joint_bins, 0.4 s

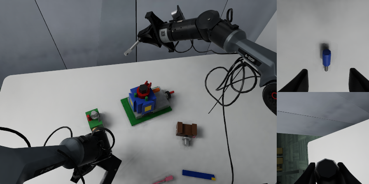R joints 16 120 -102 56 39 5, 520 -41 272, 50 71 -50, -9 -53 -84, 22. L joints -48 99 -39 32 45 47, 203 194 65, 19 33 -93, -85 52 1, 45. Camera 10 48 710, 55 -8 -83, -14 -99 0

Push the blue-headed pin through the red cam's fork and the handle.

128 128 128 128 128 128 0 135 140 133 138 112 123 87
